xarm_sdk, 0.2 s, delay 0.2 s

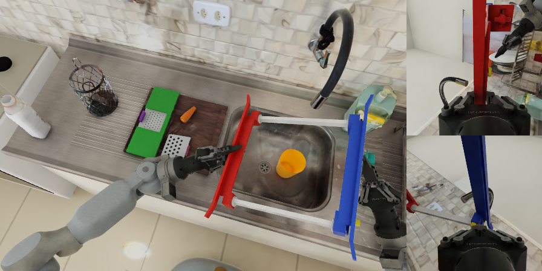R 484 -217 411, 68 58 44, 11 -67 73, 0. L 453 78 348, 37 -83 42, -6 -48 -88, 22. Camera 173 102 1025, 40 11 -91, 27 -96 0
right.set_servo_cartesian([484.2, -217.0, 411.1, 59.0, -31.6, 148.0])
right.set_gripper_position(0)
left.set_servo_cartesian([453.4, 77.5, 348.5, -64.2, -13.3, -162.2])
left.set_gripper_position(184)

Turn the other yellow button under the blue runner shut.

right.set_servo_cartesian([431.1, -216.4, 410.8, 58.1, -25.3, 149.3])
left.set_servo_cartesian([453.6, 77.7, 348.3, -64.3, -13.3, -162.1])
left.set_gripper_position(0)
